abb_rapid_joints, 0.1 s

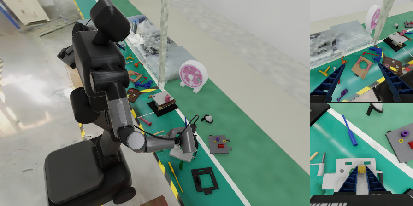R joints 0 -50 -8 -82 104 -65 29, 341 -408 40, 36 34 -87, 67 -74 -1, 20. L joints 31 25 55 -123 -86 -79 -37, 236 413 237, 74 -32 -59, -40 -92 0, 101. Camera -130 -892 1081, 31 62 -73, 90 -43 1
T_ROB_R: MoveAbsJ [0.2,-49.9,-7.5,-82.1,104.2,-64.6,29.2], vmax, fine, tool0;
T_ROB_R: g_MoveTo 20.0;
T_ROB_L: MoveAbsJ [31.1,25.2,54.9,-123.0,-85.8,-79.2,-37.3], vmax, fine, tool0;
T_ROB_L: g_MoveTo 101.0;

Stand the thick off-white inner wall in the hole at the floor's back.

T_ROB_R: MoveAbsJ [2.1,-51.9,-9.4,-86.7,103.5,-66.3,32.2], vmax, fine, tool0;
T_ROB_R: g_MoveTo 0.0;
